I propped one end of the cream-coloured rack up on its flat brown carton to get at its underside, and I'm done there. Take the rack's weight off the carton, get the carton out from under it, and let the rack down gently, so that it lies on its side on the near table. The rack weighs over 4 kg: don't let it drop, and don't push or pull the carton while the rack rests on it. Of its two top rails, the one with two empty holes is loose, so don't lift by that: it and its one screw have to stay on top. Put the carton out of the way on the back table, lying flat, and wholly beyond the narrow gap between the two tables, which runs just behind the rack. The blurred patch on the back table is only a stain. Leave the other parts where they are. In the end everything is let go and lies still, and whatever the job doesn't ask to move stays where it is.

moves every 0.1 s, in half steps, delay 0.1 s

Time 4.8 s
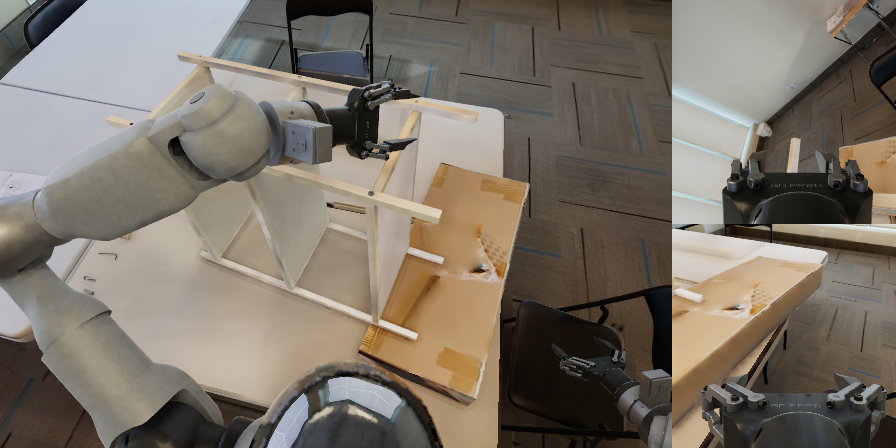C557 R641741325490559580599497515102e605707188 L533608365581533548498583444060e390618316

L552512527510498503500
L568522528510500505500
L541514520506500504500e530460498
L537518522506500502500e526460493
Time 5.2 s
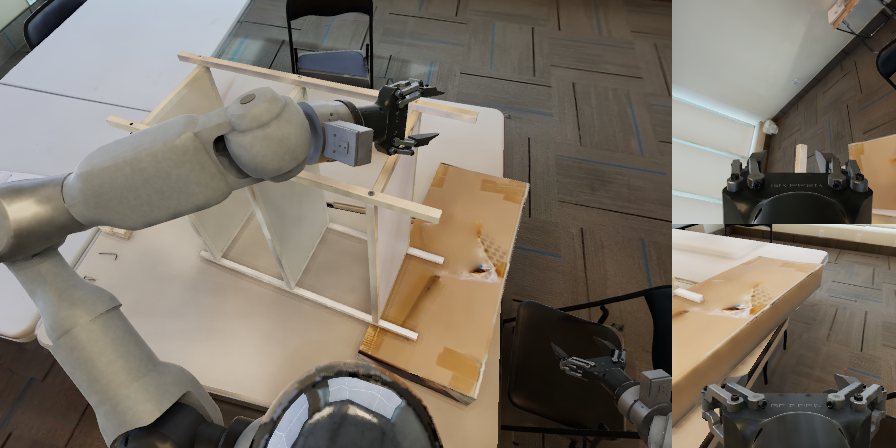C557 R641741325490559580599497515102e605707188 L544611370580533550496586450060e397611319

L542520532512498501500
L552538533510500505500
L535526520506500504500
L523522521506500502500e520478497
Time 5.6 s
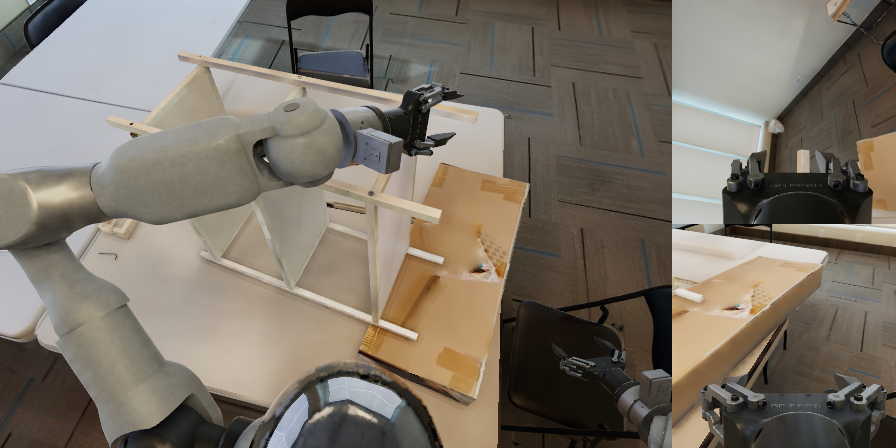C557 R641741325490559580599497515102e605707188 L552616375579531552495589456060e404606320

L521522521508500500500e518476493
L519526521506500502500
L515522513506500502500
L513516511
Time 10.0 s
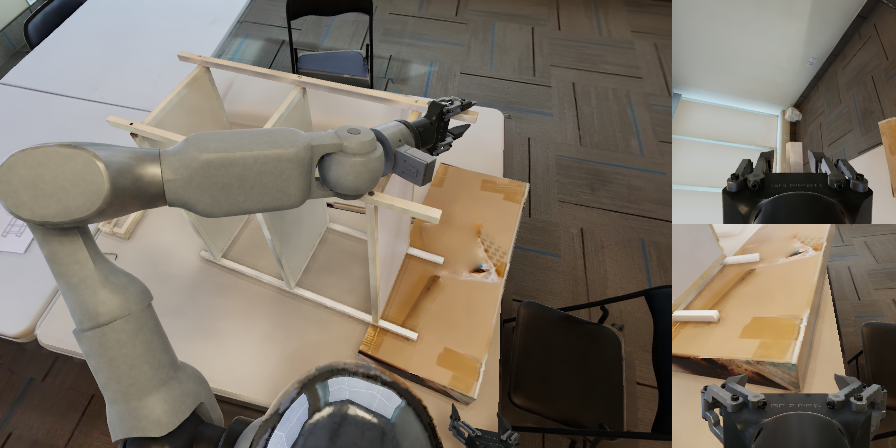C557 R580756290504565576598512484102e559674151 L564630392576524560495595469042e422593320

R452514507500504504500e510506501 L502500508
R455516513500504506500e520514505 L501500510
R445528515496504504500 L503502512
R435534518496506506500 L503506512
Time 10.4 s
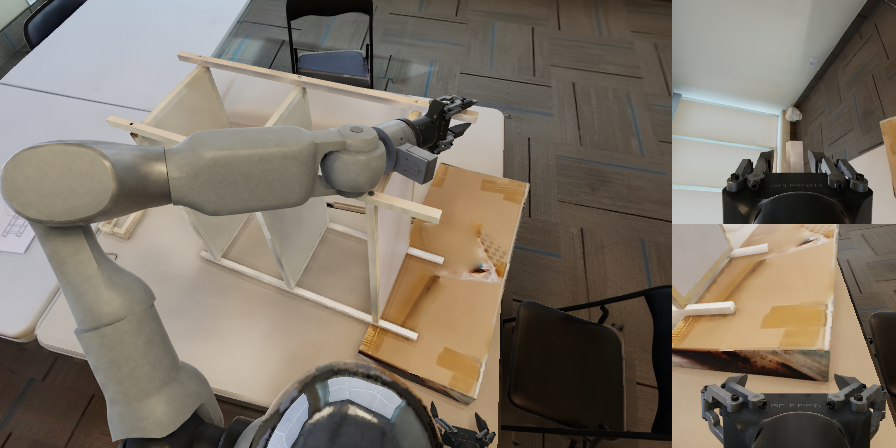C557 R569760292506566575597514480102e559677151 L565631394576524561495595469042e423592319

R457520512500506506500 L502504508
R467520514500504504500e521526511 L502502508
R473522516498504502500e531534514 L502500508
R467522518498502504500 L500502508
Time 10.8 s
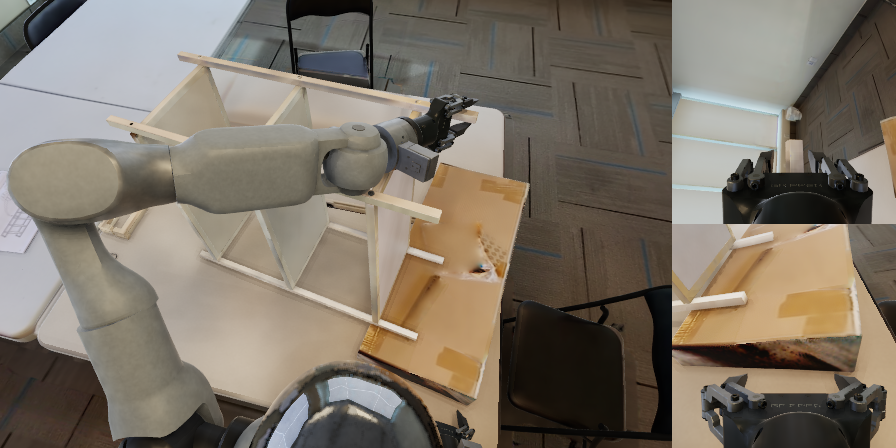C557 R561765294507567574595517475102e558684154 L566631395576524561495595469042e424592320

R473518514 L500504506
R482512509e515520509 L500504504
R488512507500502500500e525518509 L500502504
R490510509 L500502504
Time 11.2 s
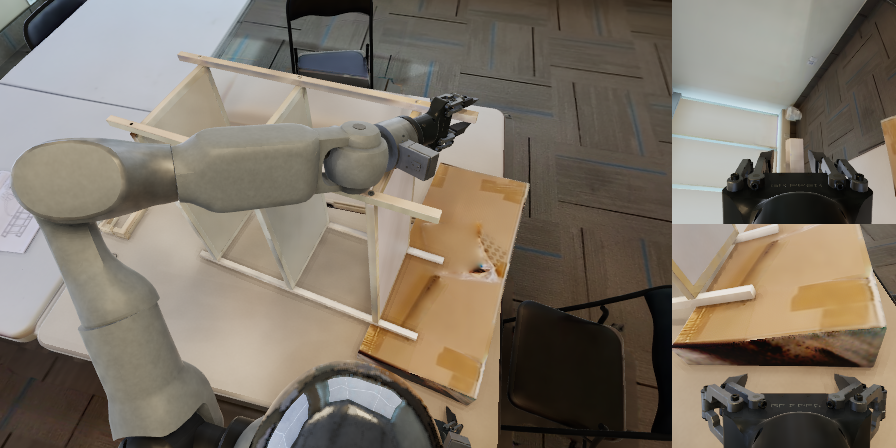C557 R557768297508568573595518474102e560689156 L566632396576524561495595469042e425592320

R488510509500502502500 L500502504
R492510508
R492510506e519518511 L500502504
R494510506e527518511
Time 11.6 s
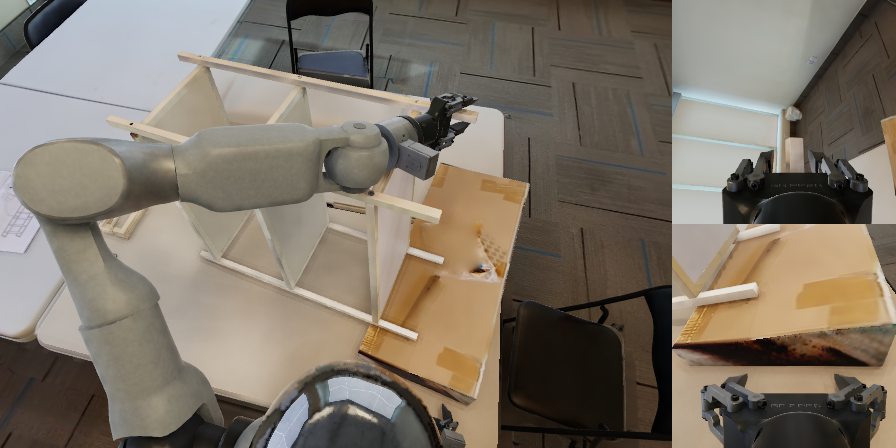C557 R555770298508568573594518473102e561692157 L566632396576524561495595469042e425592321

R492508506498500502500 L502500502
R496504504
R498500502
hold
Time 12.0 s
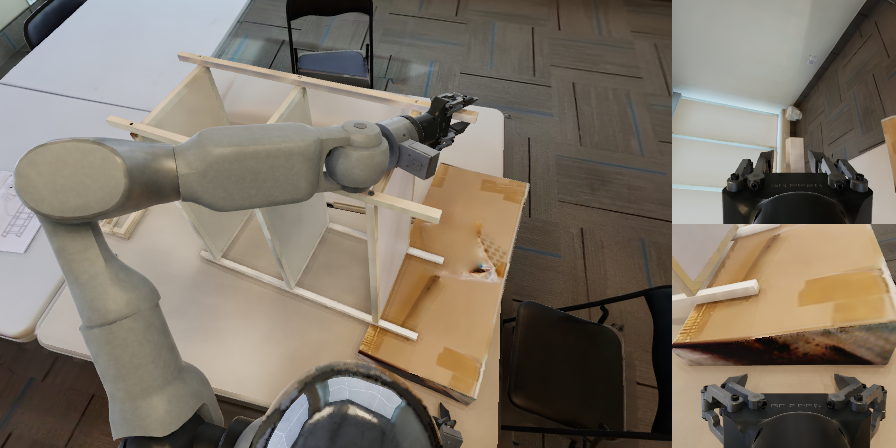C557 R555771299508568573594519472102e564694159 L566632397576524561495595469042e425592321

hold
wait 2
L500500500500500500460
L500500500500500500460
L500500500500500500469
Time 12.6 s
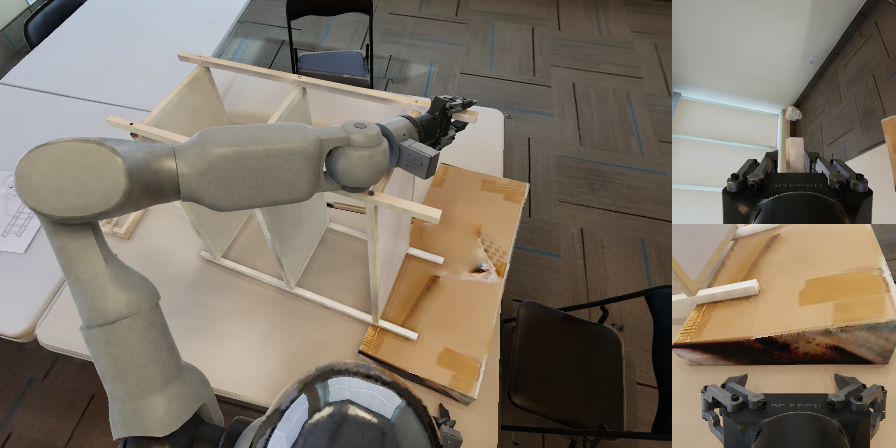C557 R554771299508568573594519472102e563694159 L566632397576524561495595468026e425592321

L500494502502498498479
L500494502502498498479
L500494502502500500479
L500486502
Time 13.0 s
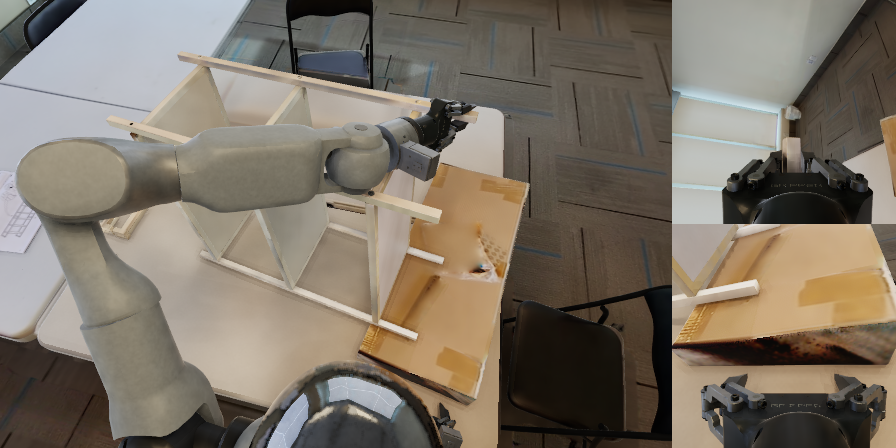C557 R554771299508568573594519472102e563694159 L566633396576524561495595468021e426592321

L502478502
L502470502
L502464500
L502464500
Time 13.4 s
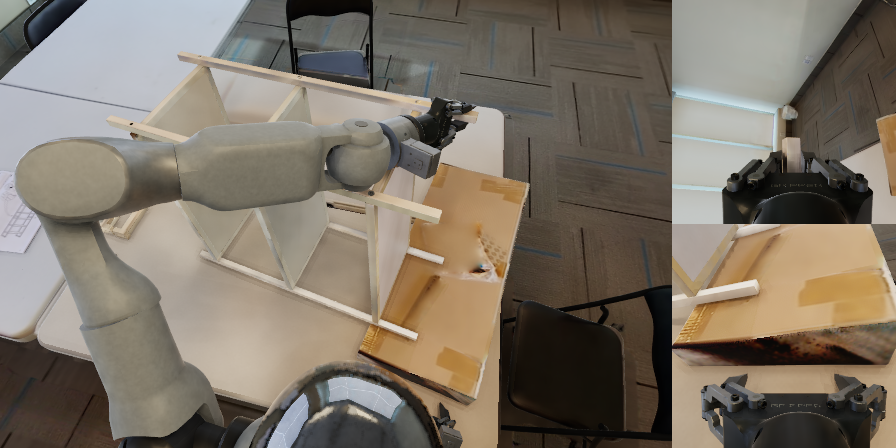C557 R554771299508568573594519472102e563694159 L566633396575526560494594467022e426592321

L502464502504500496490
L502464502504500494490
L502464502506500494490
L502464502506500496490
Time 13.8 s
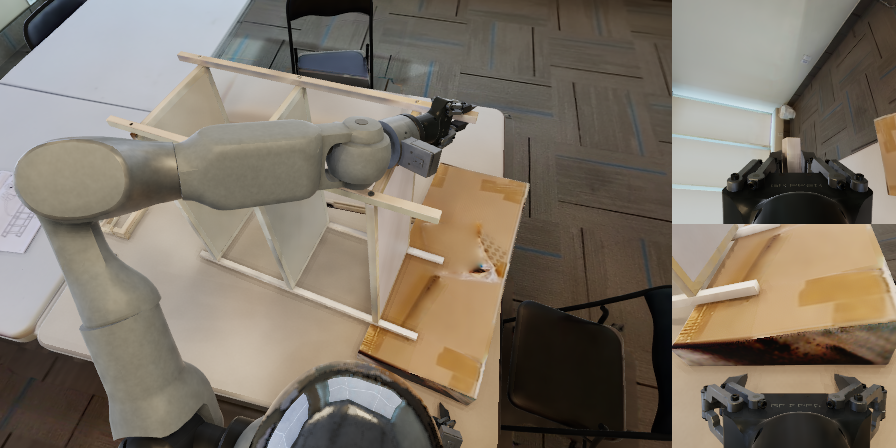C557 R554771299508568573594519472102e563694159 L566633396575527560493594466022e426592320

L502464502506500496490
L502466502506500496490
L502468502506500496490
L498466502506500496490
L494464504504500494490
L492462504504500494490
L492464504502500494490
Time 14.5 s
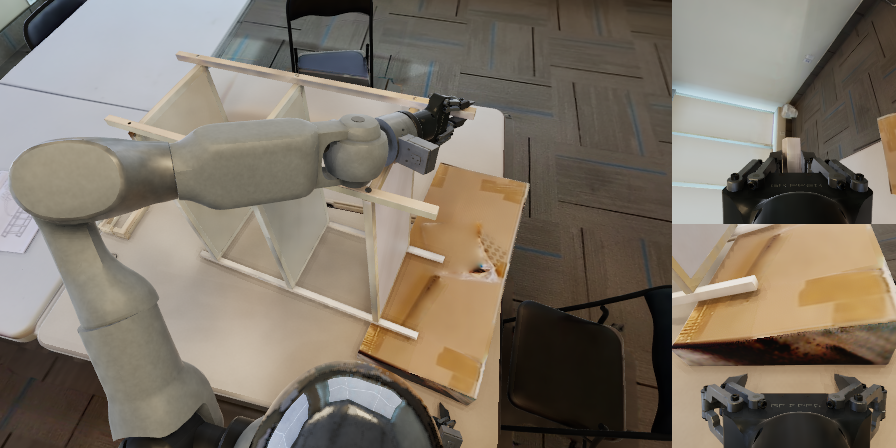C557 R554771299508568573594519472102e563694159 L564631397575526561495594466022e424592320

L490464505502502494490
L488464505502502494490
L490466507
L494468506
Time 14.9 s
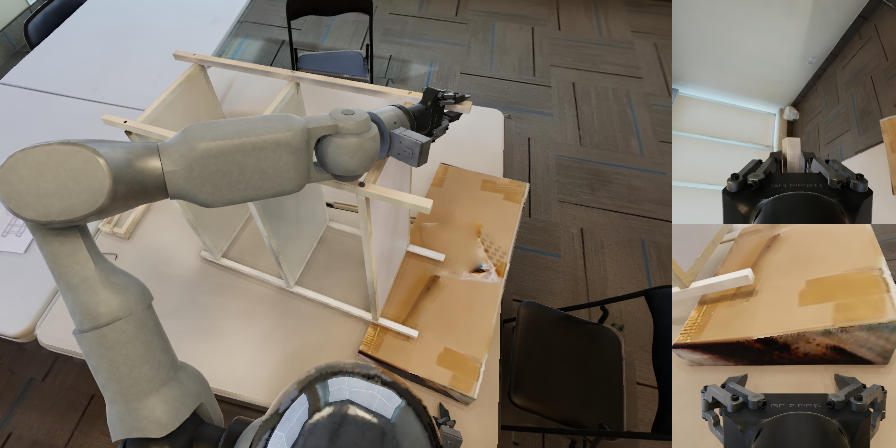C557 R554771299508568573594519472102e563694159 L562628398576525560496594465022e422592319

L498474504
L500476504
L502476502
L502478502
L502478502
L502478502
L502478502
L502478502
R509504510502500498500 L502478502
R515506521 L502478502
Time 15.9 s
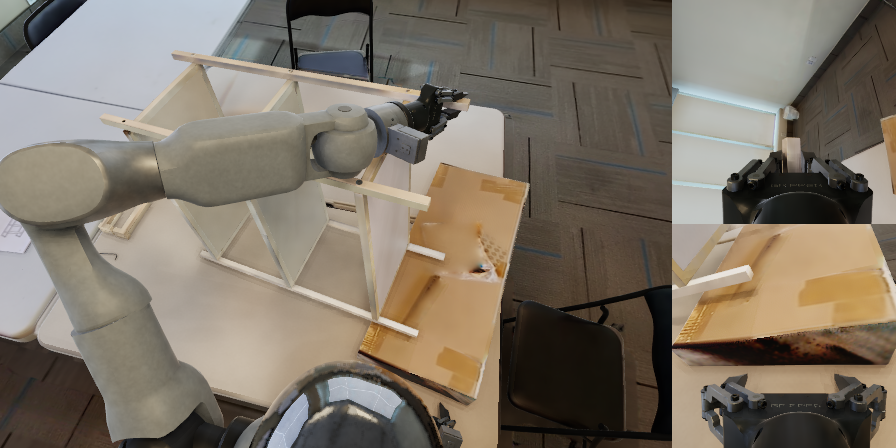C557 R555771300508568573594519472102e564695159 L561628398576525560496594465022e421592319

R518506527 L502478502
R518502529e525530523 L502478502
R520500531502500498500e531528524 L502478502
R522500533504498496500 L502478502
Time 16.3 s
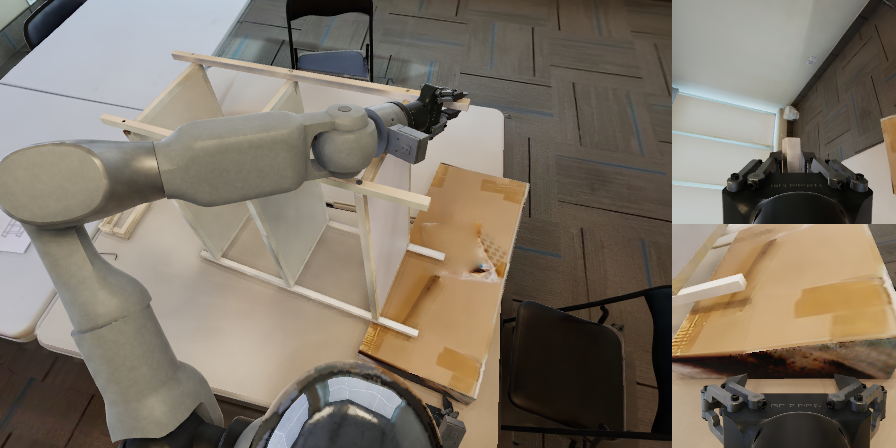C557 R558772305508568573594519472103e565700163 L561628398576525560496594465022e421592319

R533498546508498494500 L502478502
R543500558509500489500 L502478502
R534500542506500492500 L502478502
R532500542506500494500e528528530 L502478502
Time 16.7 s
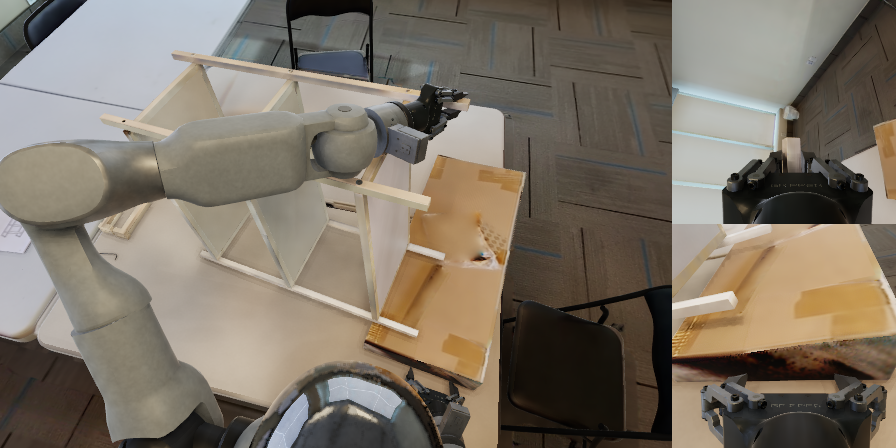C557 R563772313511564576595516473103e569707168 L561628398576525560496594465022e421592319

R539500554508500494500e532534538 L502478502
R546498566509500489500 L502478502
R544498566509500489500 L502478502
R544498568509498489500 L502478502
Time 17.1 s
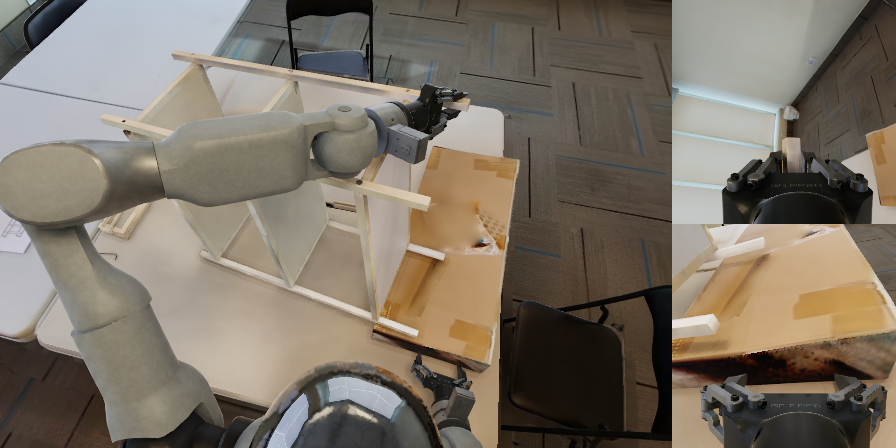C557 R571772325514559579596513474103e573715177 L561628398576525560496594465022e421592319

R544500568511498489500 L502478502
R544500568511500489500 L502478502
R540500568510500491500 L502478502
R538500570510500491500 L502478502
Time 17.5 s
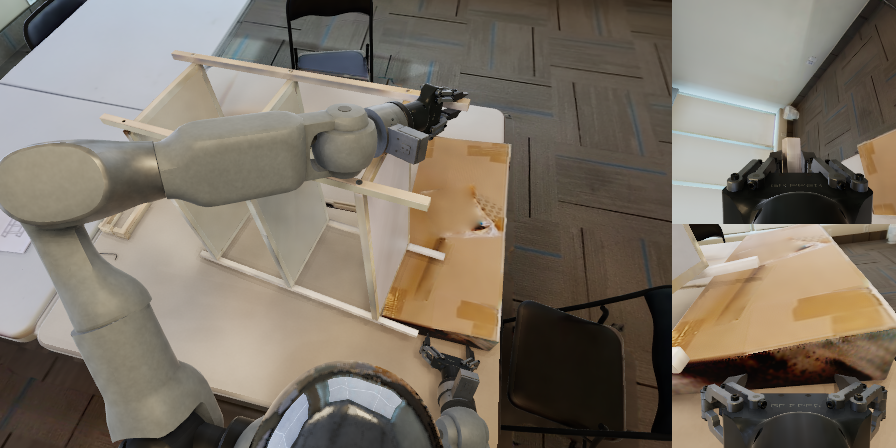C557 R577771337516553583596509475103e576721185 L561628398576525560496594465022e421592319

R538500570510500491500e525528557 L502478502
R536502570508500492500e523526559 L502478502
R538502570507500490500 L502478502
R536502570507500490500 L502478502
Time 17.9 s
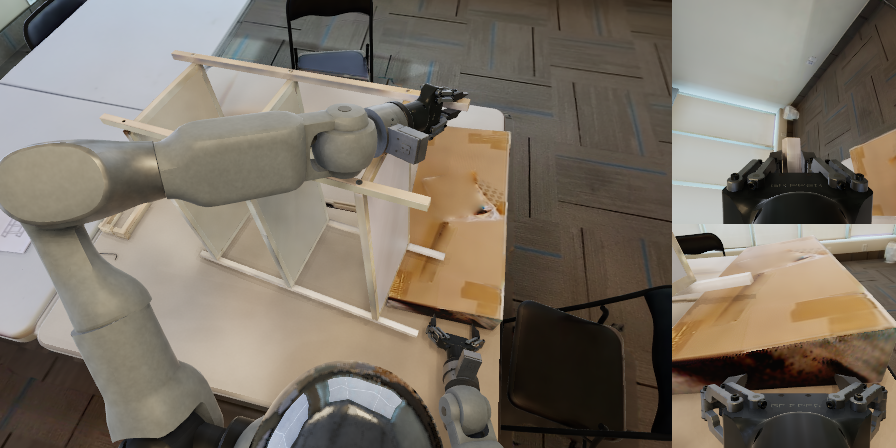C557 R584771351519547586597506476103e580727196 L561628398576525560496594465022e421592319

R534504568508500492500 L502478502
R532502570508500492500 L502478502
R532502570504498494500 L502478502
R530502570500498496500 L502478502
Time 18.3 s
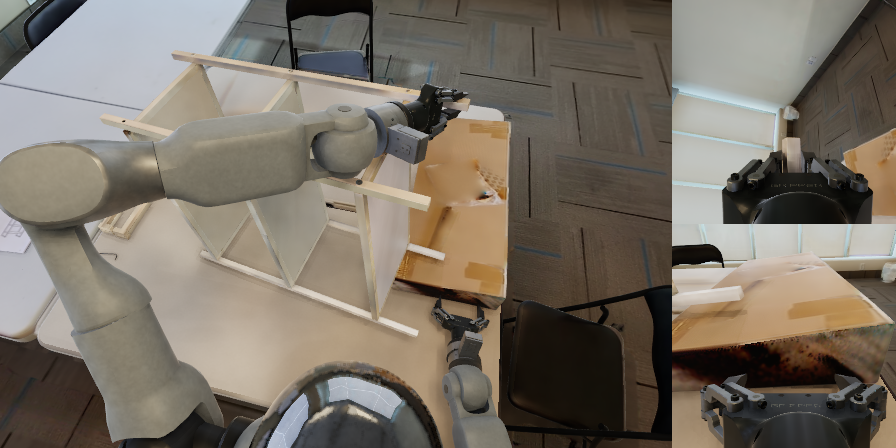C557 R590771365520542589597502477103e582731208 L561628398576525560496594465022e421592319

R530500572500500496500 L502478502
R528500573 L502478502
R526502573 L502478502
R528502573 L502478502
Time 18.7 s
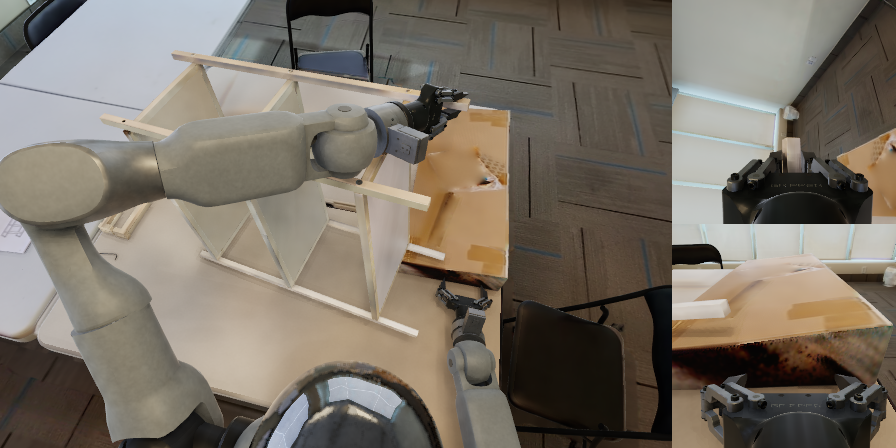C557 R594771379521541589597500477103e584733222 L561628398576525560496594465022e421592319

R528502573500498498500 L502478502
R528502571 L502478502
R528502573 L502478502
R524502573 L502478502
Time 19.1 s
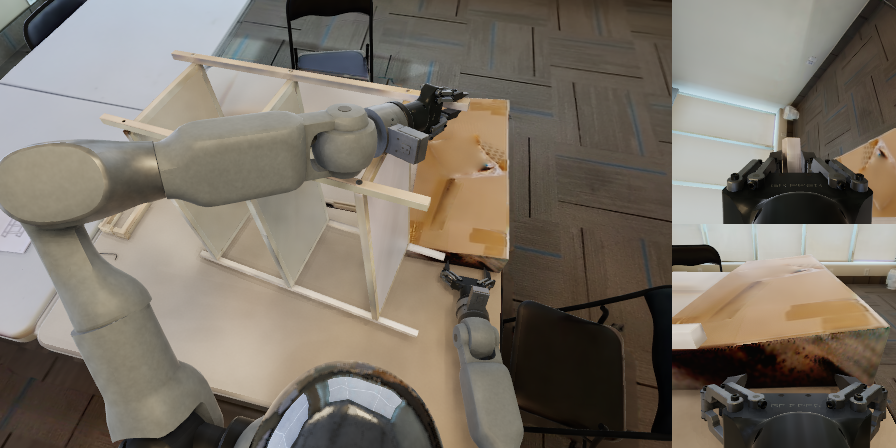C557 R599771393520541589598499479103e586734236 L561628398576525560496594465022e421592319

R524502573 L502478502
R526500573 L502478502
R526500573 L502478502
R526500573 L502478502
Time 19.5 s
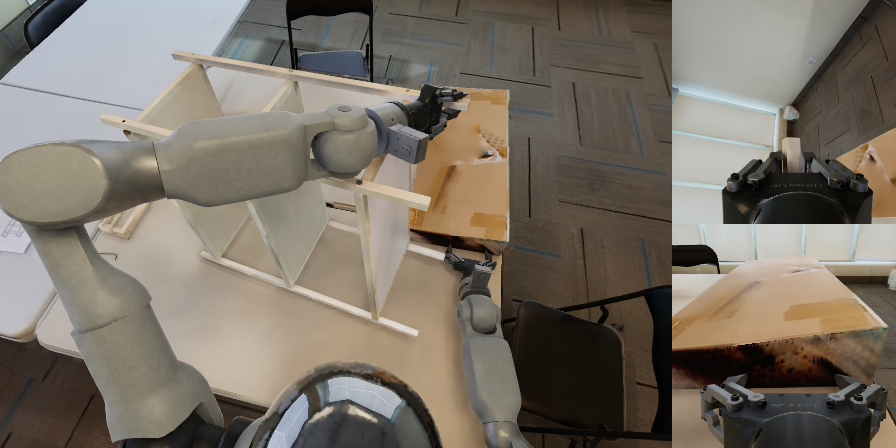C557 R603771408520541589598499479103e586732251 L561628398576525560496594465022e421592319

R524502573 L502478502
R524504571e512470577 L502478502
R524502573e512464579 L502478502
R524504565 L502478502
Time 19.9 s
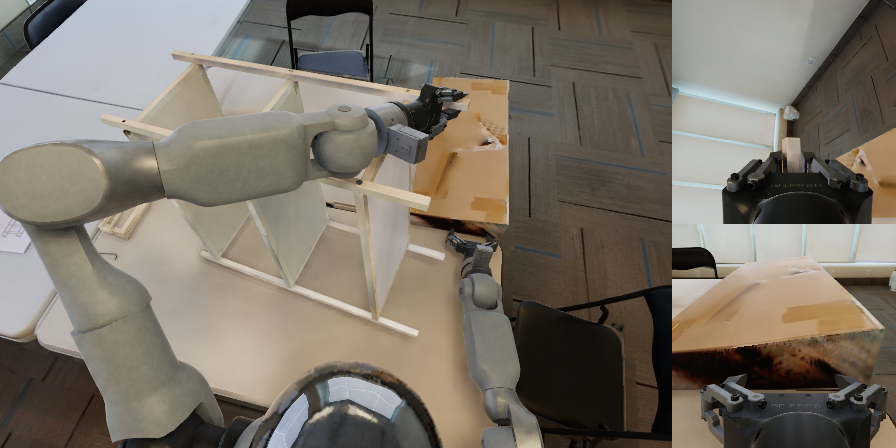C557 R607771422520541589598500479103e587728265 L561628398576525560496594465022e421592319

R518504541 L502478502
R514504533 L502478502
R514504533 L502478502
R512502533 L502478502
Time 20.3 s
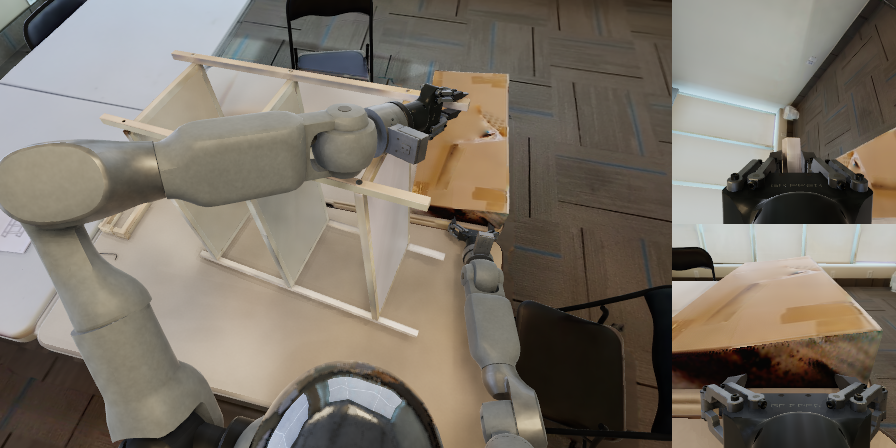C557 R610771433520541589598499478103e587722277 L561628398576525560496594465022e421592319

R509504526 L502478502
R509504520e508478528 L502478502
R509504516e511480523 L502478502
R511502513 L502478502
